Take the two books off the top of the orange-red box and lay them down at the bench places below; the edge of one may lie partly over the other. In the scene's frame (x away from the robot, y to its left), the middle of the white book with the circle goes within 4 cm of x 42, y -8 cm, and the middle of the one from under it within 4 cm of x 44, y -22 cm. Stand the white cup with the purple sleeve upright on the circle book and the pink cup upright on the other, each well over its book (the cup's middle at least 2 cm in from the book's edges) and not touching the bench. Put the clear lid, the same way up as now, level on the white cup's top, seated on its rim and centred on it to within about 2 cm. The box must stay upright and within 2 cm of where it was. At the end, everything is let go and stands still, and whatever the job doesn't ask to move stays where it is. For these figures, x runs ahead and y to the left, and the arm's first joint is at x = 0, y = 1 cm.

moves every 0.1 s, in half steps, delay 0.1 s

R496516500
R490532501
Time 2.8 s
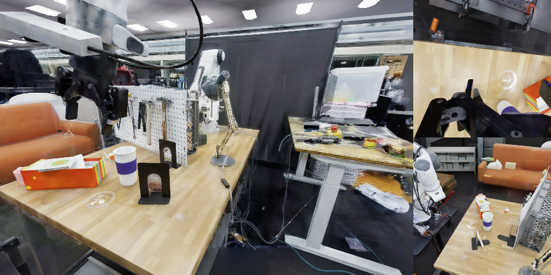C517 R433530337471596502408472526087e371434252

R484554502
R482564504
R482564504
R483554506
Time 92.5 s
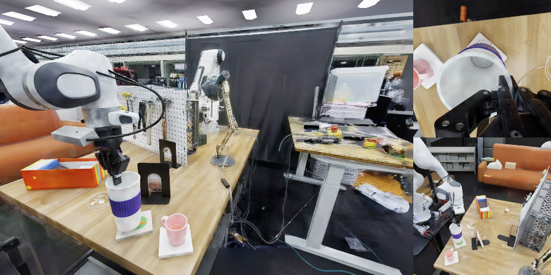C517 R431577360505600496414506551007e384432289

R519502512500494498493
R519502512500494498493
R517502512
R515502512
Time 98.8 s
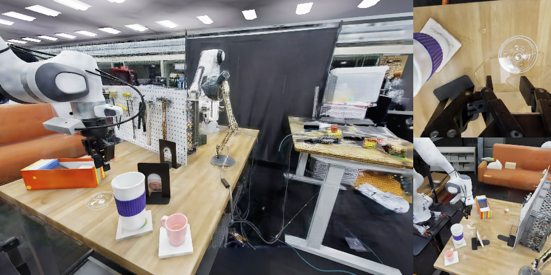C517 R405584381501600499412501548042e381436300

R455604531e511548603
R488548521
R506508517
R509492511
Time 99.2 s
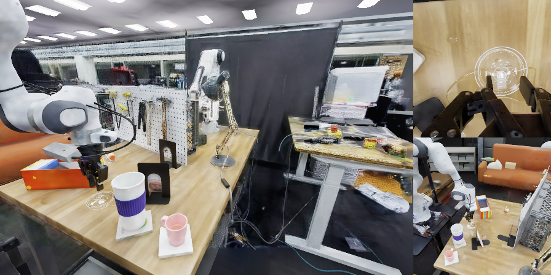C517 R399598384499600498412500548042e383442316

R507490505
R506494501
R506494499
R504494498
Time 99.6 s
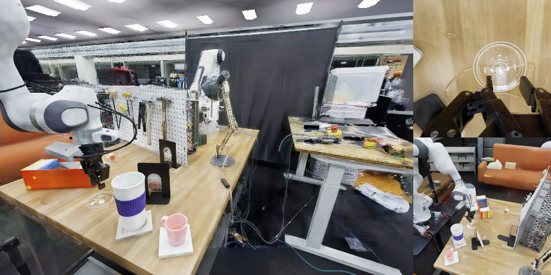C517 R399597385500600499412500548042e383442316

R504496496
R501496494
R499496494
R499496492
R499498494
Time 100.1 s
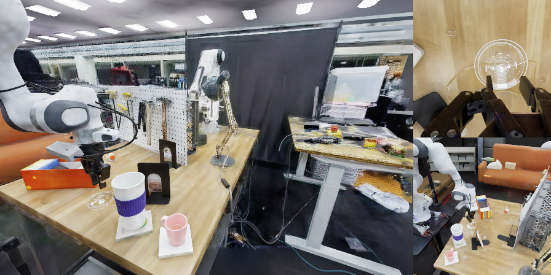C517 R400597385500600500413500548042e383442316

R500498496
hold
hold
hold
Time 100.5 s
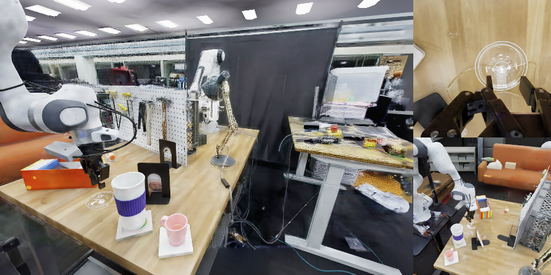C517 R400597384500600500413500549042e383442315

hold
R498518500
R498534500
R496548500
R496556502
R496556504
R497552506
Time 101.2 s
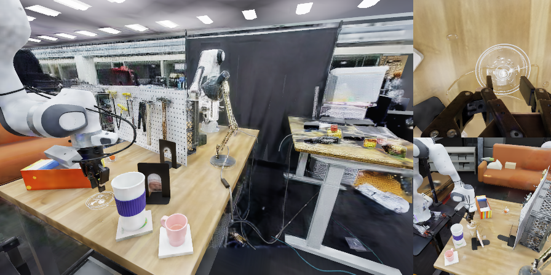C517 R399600383500600501413500549042e383443317

R497540510
R495534513
R496532515
R496534517
